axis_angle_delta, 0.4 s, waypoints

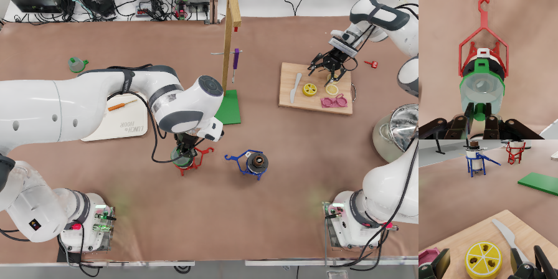R 555 -455 81, -61 58 -53, 69 72 0, 78. L 187 136 200, -15 31 -94, -89 -47 -1, 16. Camera -92 24 1045, 36 1 -93, 0 -100 -1

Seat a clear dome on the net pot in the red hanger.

right position: 0.0 0.0 0.0; gripper: 7.8
left position: 0.4 -0.7 -2.0; rotation: -0.92 -0.04 -0.40 1.0; gripper: 0.0
